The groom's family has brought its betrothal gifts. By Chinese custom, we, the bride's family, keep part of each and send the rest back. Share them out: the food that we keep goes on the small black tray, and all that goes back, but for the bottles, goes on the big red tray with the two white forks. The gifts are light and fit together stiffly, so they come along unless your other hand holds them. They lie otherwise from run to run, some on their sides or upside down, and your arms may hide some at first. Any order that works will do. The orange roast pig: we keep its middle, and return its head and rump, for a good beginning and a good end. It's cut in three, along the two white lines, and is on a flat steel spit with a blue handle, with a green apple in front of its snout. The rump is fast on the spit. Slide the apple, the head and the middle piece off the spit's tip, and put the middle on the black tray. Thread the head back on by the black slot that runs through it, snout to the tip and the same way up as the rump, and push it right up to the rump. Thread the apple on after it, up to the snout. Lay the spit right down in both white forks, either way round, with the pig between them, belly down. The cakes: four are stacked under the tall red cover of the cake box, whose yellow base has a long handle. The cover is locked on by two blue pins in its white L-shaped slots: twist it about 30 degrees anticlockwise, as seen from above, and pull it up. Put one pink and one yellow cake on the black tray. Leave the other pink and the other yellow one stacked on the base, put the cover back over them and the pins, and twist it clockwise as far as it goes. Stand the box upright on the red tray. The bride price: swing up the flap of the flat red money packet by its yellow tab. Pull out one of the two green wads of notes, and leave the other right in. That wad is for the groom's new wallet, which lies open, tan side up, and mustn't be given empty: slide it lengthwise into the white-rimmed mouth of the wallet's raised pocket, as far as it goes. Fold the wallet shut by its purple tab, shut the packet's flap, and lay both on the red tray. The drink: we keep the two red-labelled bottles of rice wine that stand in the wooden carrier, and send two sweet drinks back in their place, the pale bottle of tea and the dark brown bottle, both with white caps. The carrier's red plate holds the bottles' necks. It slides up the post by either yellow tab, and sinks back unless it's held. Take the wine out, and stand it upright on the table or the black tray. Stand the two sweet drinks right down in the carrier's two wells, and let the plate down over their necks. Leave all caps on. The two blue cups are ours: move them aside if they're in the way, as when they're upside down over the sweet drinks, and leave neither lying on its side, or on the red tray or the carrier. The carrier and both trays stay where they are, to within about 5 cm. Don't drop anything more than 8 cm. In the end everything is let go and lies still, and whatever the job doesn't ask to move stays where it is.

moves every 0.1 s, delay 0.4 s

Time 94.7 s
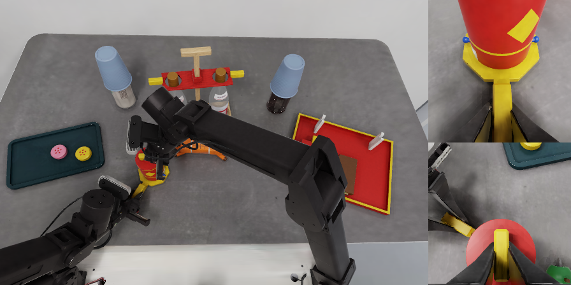C562 R458664321444583497494499600012 L451688306533567566589500455016

R500500501500525500490
R500500501499526500490
R501500502499527500490
R501500502499527500490
R501500501499527500490
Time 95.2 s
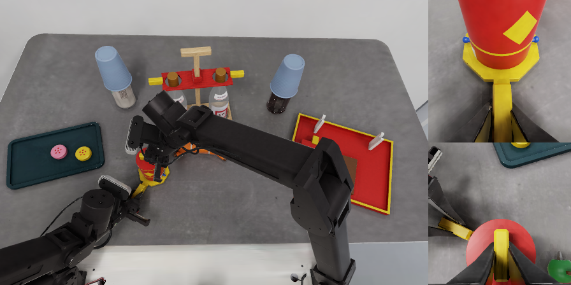C562 R458664322444582507511499599012 L451688306533567566589501454016

R501500501499527500490
R501500501499518500490
R502501501499510500490
R502501500499501500490
